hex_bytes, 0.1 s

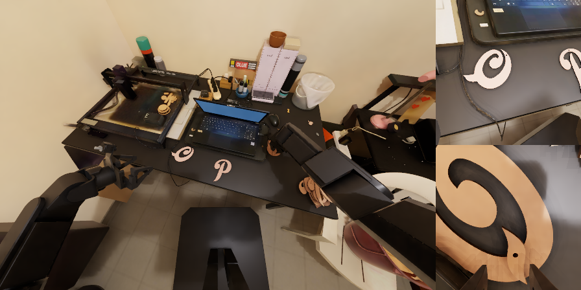R 315 615 329, 1 100 2, 67 1 -74, 30. L -278 442 176, 52 59 62, 84 -22 -50, 99. Base. Camera 644, 1 86 50, 100 -1 0

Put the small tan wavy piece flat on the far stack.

8097FD80080D8027FFB5080080080080080080002C800800800
